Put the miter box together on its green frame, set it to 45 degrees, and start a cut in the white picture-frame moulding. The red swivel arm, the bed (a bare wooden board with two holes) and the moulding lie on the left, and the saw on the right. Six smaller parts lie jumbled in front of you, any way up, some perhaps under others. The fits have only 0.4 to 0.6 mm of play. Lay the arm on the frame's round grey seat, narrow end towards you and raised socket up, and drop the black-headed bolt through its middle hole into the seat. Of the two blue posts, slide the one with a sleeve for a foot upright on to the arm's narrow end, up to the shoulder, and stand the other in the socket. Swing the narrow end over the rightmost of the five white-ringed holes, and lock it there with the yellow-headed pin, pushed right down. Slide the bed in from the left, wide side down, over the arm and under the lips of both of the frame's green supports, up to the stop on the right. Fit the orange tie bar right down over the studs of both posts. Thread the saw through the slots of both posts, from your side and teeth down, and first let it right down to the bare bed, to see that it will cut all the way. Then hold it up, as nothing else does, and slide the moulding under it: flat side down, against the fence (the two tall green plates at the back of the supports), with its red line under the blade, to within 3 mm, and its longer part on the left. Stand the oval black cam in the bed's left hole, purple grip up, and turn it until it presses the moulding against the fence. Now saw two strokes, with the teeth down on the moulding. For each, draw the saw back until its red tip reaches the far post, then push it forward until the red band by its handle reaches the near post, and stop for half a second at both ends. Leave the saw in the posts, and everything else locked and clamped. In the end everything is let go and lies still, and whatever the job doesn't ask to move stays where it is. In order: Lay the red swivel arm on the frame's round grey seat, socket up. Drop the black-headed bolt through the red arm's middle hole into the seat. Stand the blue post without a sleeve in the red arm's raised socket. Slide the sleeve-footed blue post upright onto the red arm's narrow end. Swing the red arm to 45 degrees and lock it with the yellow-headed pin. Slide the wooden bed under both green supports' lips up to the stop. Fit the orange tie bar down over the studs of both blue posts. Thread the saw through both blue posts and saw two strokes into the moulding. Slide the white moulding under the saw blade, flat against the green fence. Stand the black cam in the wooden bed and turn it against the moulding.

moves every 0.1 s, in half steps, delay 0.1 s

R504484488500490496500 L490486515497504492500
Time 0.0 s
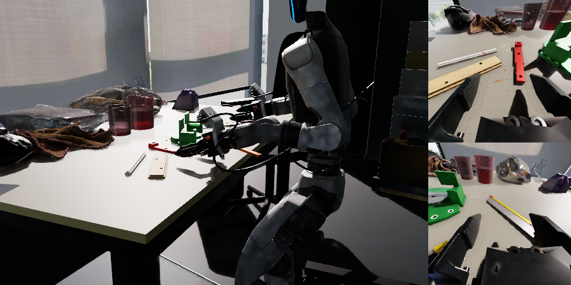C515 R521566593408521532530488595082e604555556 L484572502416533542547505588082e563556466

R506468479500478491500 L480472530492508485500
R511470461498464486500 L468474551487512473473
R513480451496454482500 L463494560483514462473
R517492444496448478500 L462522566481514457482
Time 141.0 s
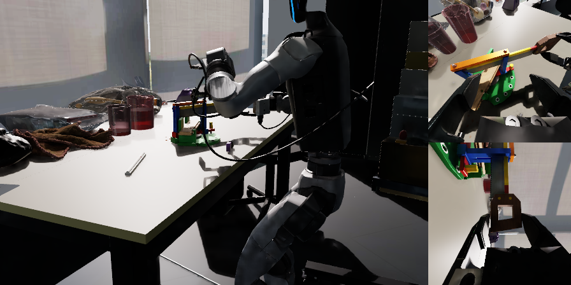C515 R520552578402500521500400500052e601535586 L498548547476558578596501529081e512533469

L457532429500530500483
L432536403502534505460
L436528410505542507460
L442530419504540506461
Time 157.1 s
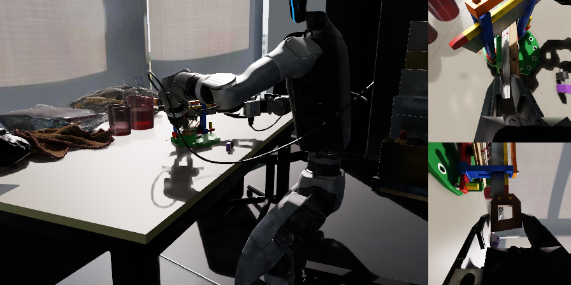C515 R512553573402500519500400501052e593541584 L481565532508571570599502487013e510529468

L497494496500498500488
L496496494
L496498496
L496500496
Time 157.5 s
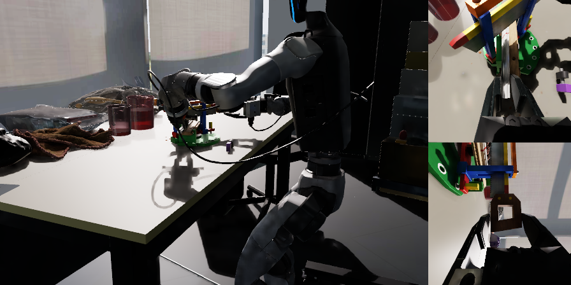C515 R512553573402500519500400501052e593541584 L481565531507571570599502487013e510529467

L495500497
L495502497
L495502497500498500514
L496502498500498500510
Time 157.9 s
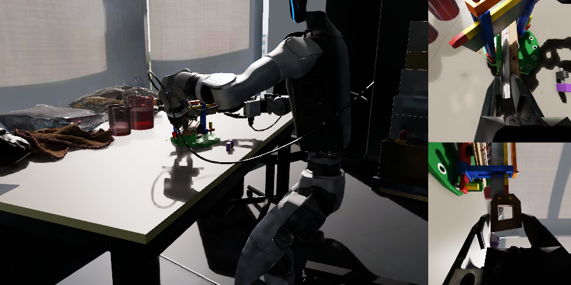C515 R512553573402500519500400501052e593541584 L480565531507571570599503488019e510529467

L496502498498498499507
hold
hold
hold
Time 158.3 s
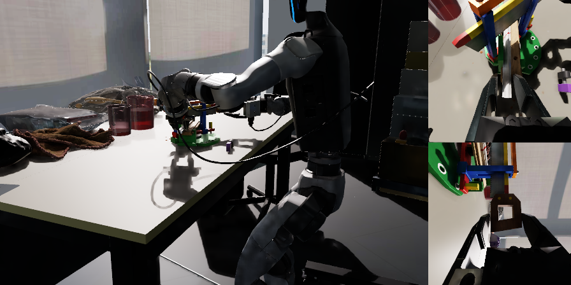C515 R512553573402500519500400501052e593541584 L480565531507571570599503488023e510529467

hold
hold
hold
hold
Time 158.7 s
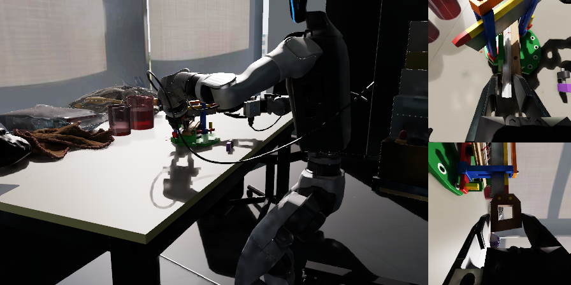C515 R512553573402500519500400501052e593541584 L480565531507571570599502488023e510529467

L501496498501500498513
L500492496500500500513
L502480492500500500514
L499470488502500501507
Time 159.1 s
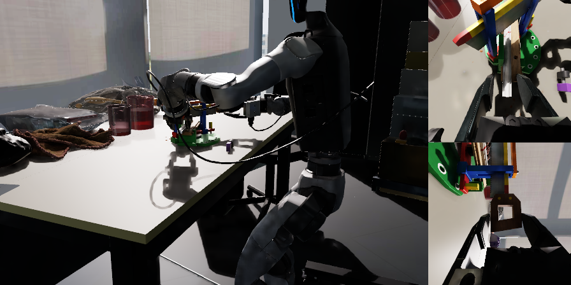C515 R512553573402500519500400501052e593541584 L480565530507573569599501489040e510528466

L500460478504506511500
L501454471506510519500
L510460476506518532500
L517466488508526542500
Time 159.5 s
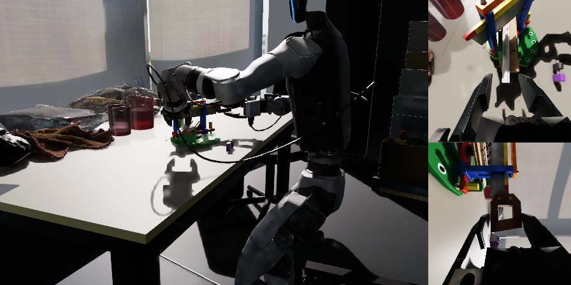C515 R512553573402500519500400501052e593541584 L481560524503573569598511483041e513525460

L519472498509532554500
L519474503509534563500
L521476506509538563500
L522476509509540563500
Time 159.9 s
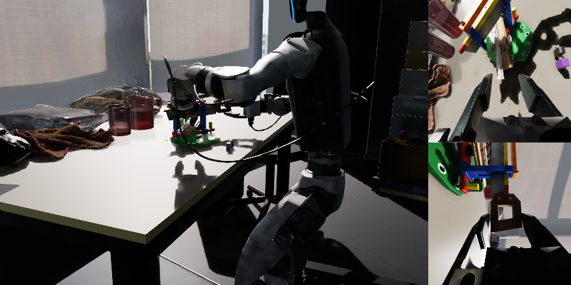C515 R512553573402500519500400501052e593541584 L485559523495571571587538468041e517524455

L521478508510540561500
L522482504510542561500
L525482504511544559500
L525484504510546556500
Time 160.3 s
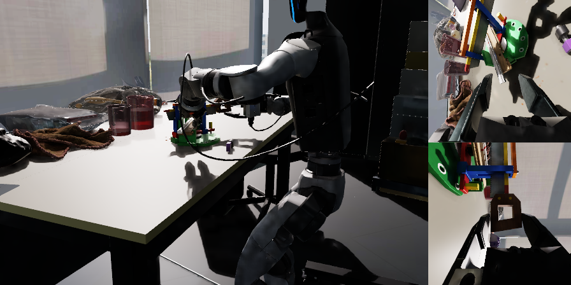C515 R512553573402500519500400501052e593541584 L488557523488564576559566453041e520523451

L525486504509548554500
L522490500505548552500
L524494496504548551500
L525496495503550548500e502508501
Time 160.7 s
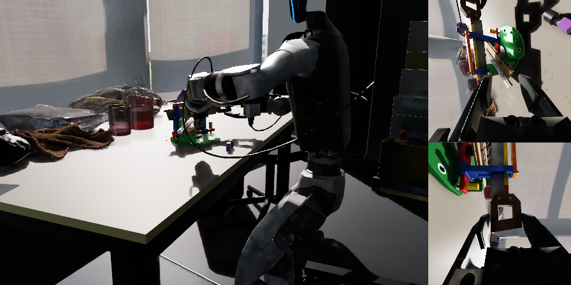C515 R512553573402500519500400501052e593541584 L492556524492557582515582444041e521523450

L526498493502552546500e498510504
L526498493500552545500
L526498493498552544500
L526500493497552541500
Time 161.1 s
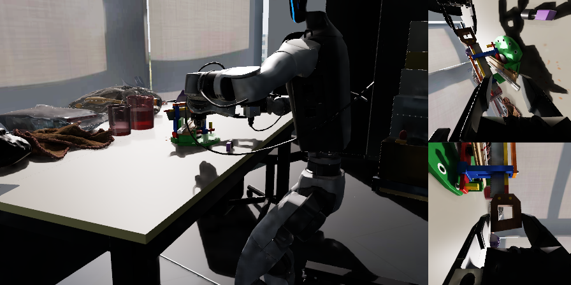C515 R512553573402500519500400501052e593541584 L496555523503556583474580446041e520524452

L526502493496554538500
L526504493493554537500
L525504490488554537500
L525506490487554536500
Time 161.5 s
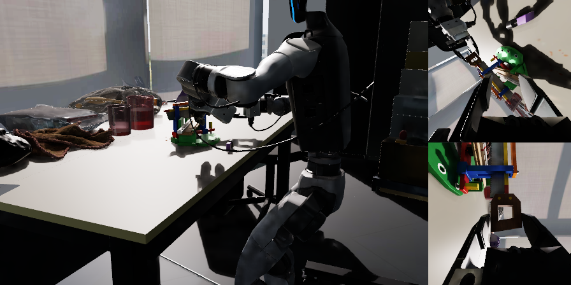C515 R512553573402500519500400501052e593541584 L500555523514560579443570457041e517524455

L528508489484554537500
L528508489482554536500
L526508488479552537500
L526510488476550535500e480462517
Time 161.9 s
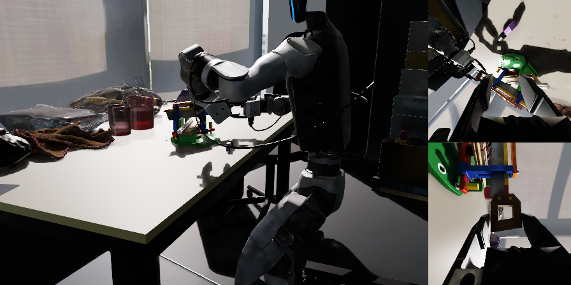C515 R512553573402500519500400501052e593541584 L504554523523572565415547478041e512521459

L529514488472550533500e479454519
L530516488470548532500
L532520489466546532500
L530520486463544533500
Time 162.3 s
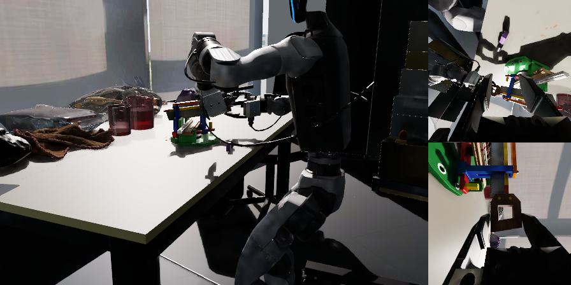C515 R512553573402500519500400501052e593541584 L509555523523586546403525501041e508514466

L526522484460542536500e476468553
L522524482459538538500e478458556
L527540482460532531500
L530556481462528526500
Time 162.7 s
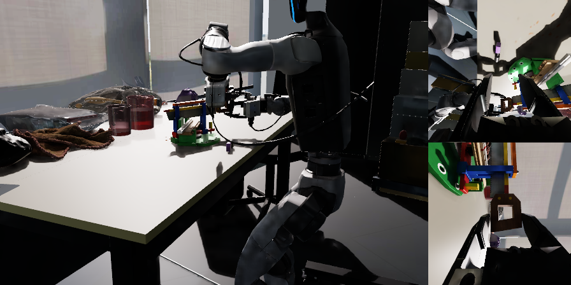C515 R512553573402500519500400501052e593541584 L512558523507597524402502521041e504512475

L522578482470520519500
L513590487478514513500
L506564492487506507500e497518519
L495528497495502506500e498496508
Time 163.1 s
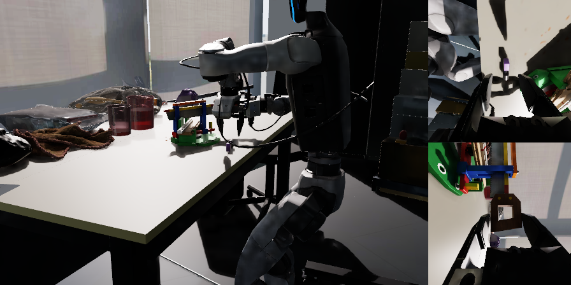C515 R512553573402500519500400501052e593541584 L515570522502599512405498530041e503513482

L494508495
L501508494
L499504493
L499502493
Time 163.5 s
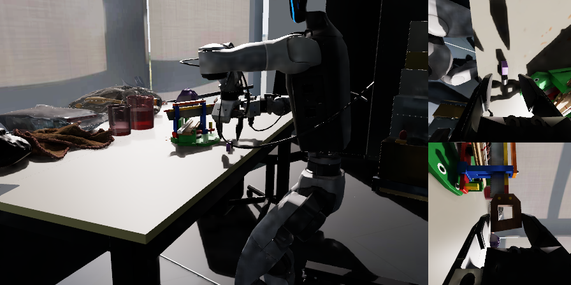C515 R512553573402500519500400501052e593541584 L514571521501599512404498529041e503513482

L500502496
hold
hold
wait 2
L500514500501496498487
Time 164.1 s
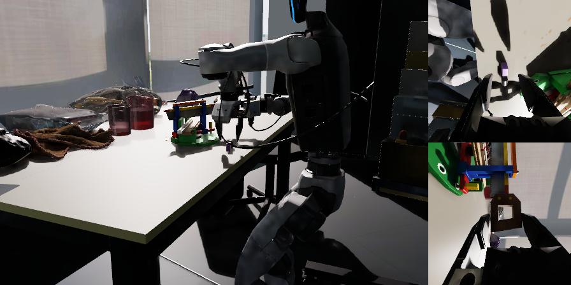C515 R512553573402500519500400501052e593541584 L514571521501599511404498529041e503514482

L499530502502490496487
L497534505504492497493
L496532507e499500502
L496520507e497488505
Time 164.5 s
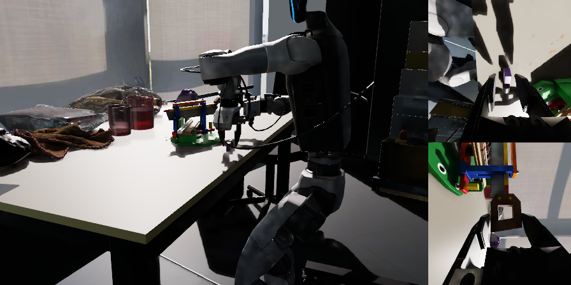C515 R512553573402500519500400501052e593541584 L515576521503599512403500526029e503516481

L498514504
L499508502500500500471
L496502503500500500471
L499500502500500500486
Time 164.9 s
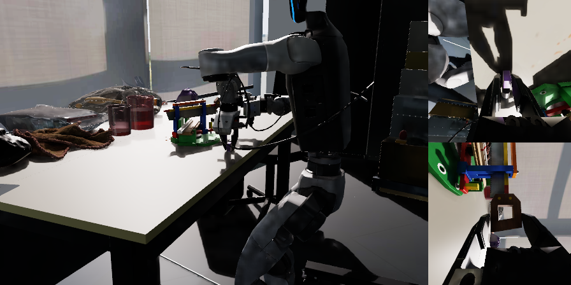C515 R512553573402500519500400501052e593541584 L514578521503599512403500526011e503515482

L499500502500500500490
L499500502500500500490
L499500502500500500490
hold
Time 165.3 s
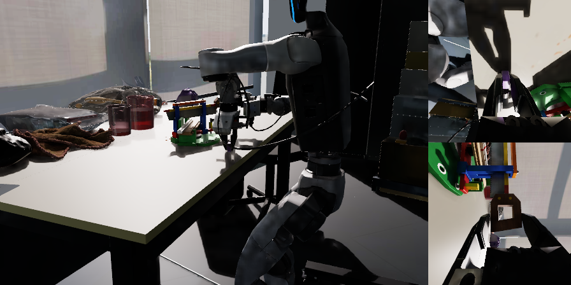C515 R512553573402500519500400501052e593541584 L514578521503599512403500526011e503514481

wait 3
L504474500507498495490
L507448499513496487490
L513434500524494474490
L525434504532494462490
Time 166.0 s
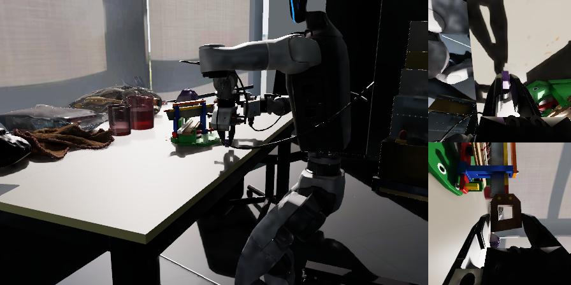C515 R512553573402500519500400501052e593541584 L515571520513597520403509520011e505511474

L521440506539492457490
L525442508541490454490
L521446511544488453490
L519446512545486451490
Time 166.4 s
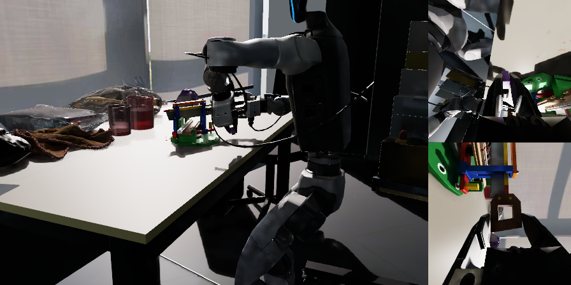C515 R512553573402500519500400501052e593541584 L520562520537582543407533516011e510509462

L511450514543484450490
L504452515540480451490
L499456515539478450490
L497456514538474447490
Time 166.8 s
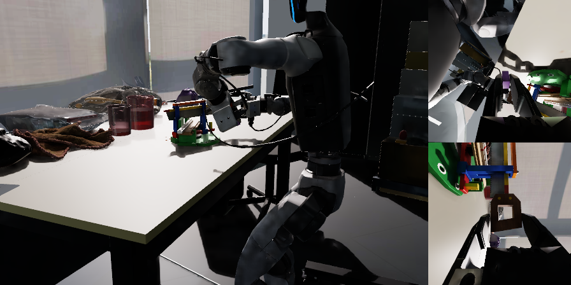C515 R512553573402500519500400501052e593541584 L521557521551560562417554515011e514510456

L493458514535472448490
L492460512531470446490
L489462513530470445490
L487464513528468445490
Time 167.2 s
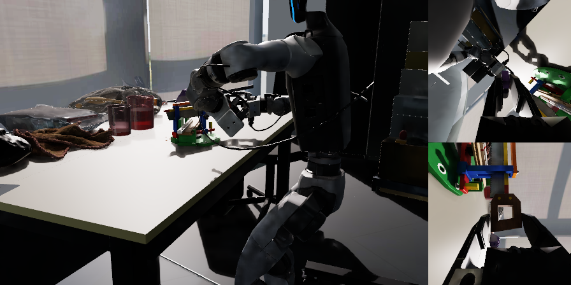C515 R512553573402500519500400501052e593541584 L520552523553530579436575514011e516513454

L486468515526466444490
L484470514524466443490
L484470514522466442490
L481470515521466441490
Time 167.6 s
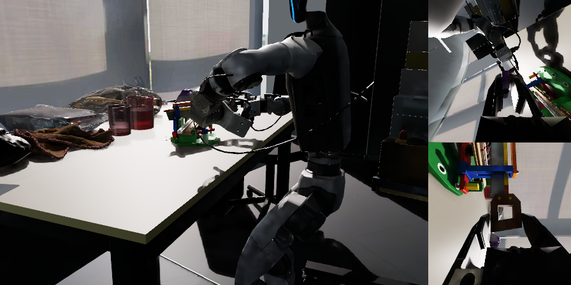C515 R512553573402500519500400501052e593541584 L518548525542503591461591515011e517517453

L479470514519466440490
L478472513517466439490
L478474513513466439490
L479476514509468437490
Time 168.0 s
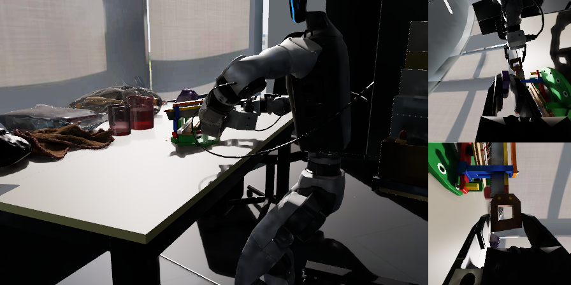C515 R512553573402500519500400501052e593541584 L514544528517483597495598518011e519520452

L479476514507468437490
L479478514505468436490
L477482515505470436490
L475484514504470435490
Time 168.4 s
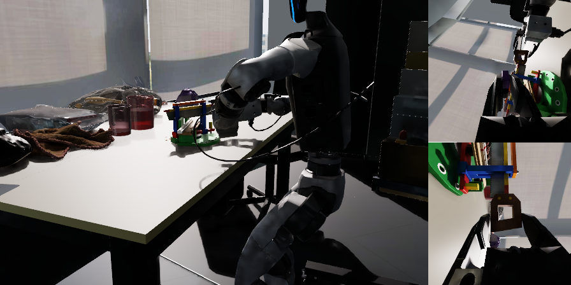C515 R512553573402500519500400501052e593541584 L510541531491478597526594523011e520521451

L472488515500472433490
L472490515498474432490
L470496516496476433490
L467498517496476433490
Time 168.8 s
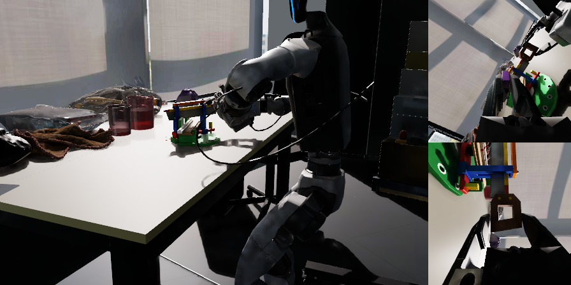C515 R512553573402500519500400501052e593541584 L504540534468488594556578528011e520521451

L463500520494478432490
L462504521492480431490
L459510524492484431490
L456518525490486430490
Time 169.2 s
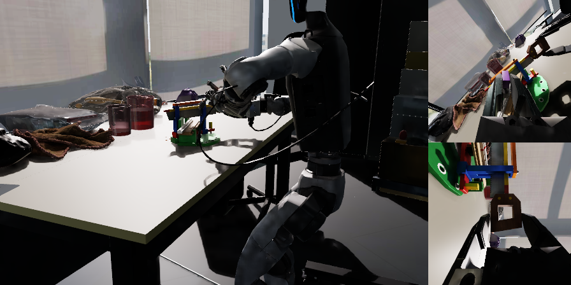C515 R512553573402500519500400501052e593541584 L497541538457506590575557533011e517520453

L451526527489488432490
L445532526488488434490
L449538521490490444490e481516529
L453540519492490449490e484520528
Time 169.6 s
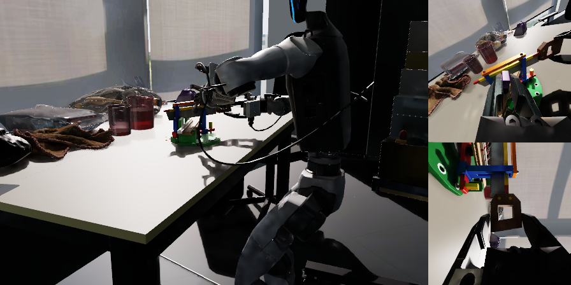C515 R512553573402500519500400501052e593541584 L488549543458531585591523536011e513521458

L469522509496494471490
L481502502499496488490
L494490499
L496488500
